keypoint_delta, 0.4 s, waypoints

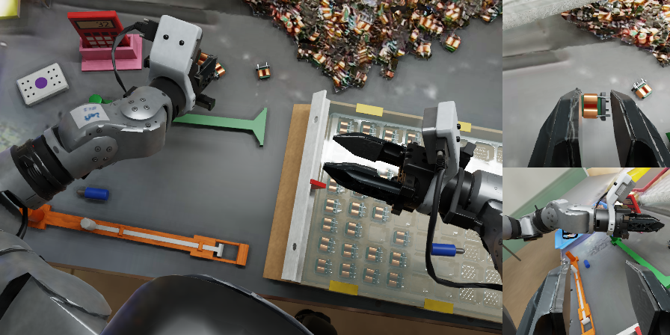R 92 534 140, -94 5 34, 31 53 79, 41. L -62 651 304, 37 56 74, 92 -8 -39, 21. Camera 724, 0 97 23, 100 0 0

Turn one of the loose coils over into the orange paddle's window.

R501512510523418499484441474 L491490469560424483585421497
